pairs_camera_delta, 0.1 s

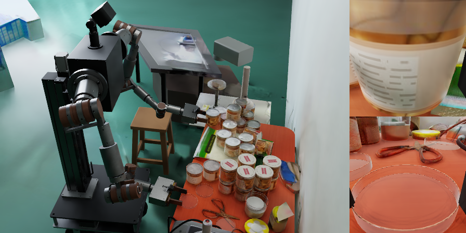R 35 389 1742, 95 22 -22, -30 54 -78, 70. L 192 4 2231, 97 23 -3, -16 56 -81, 70. Camera 1330, 0 -83 -56

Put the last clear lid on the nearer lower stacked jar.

R: position x=-3 y=-10 z=-5 rotation rx=-0.1 ry=-0.1 rz=+0.0 grip=-2 | L: position x=+0 y=+0 z=+0 grip=-12
